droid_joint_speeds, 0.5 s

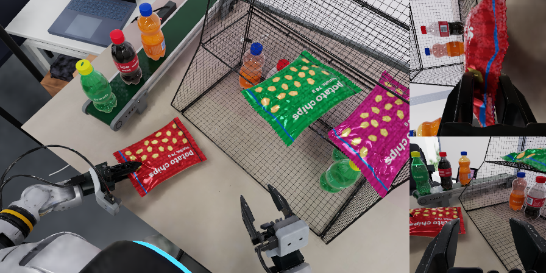R joints -4 -37 -5 -44 47 36 25, 261 -34 180, 56 83 0, 83 -56 -1, 53. L joints 37 50 16 -5 58 -42 22, 192 237 63, 85 -45 -28, -23 16 -96, 16. Camera 103 -24 684, 36 25 -90, 57 -82 0

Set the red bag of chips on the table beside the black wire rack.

[0.00, 0.00, 0.00, 0.00, 0.00, 0.00, 0.00, 0.35, -0.02, -0.01, -0.02, 0.01, 0.02, 0.00, 0.01, 0.85]
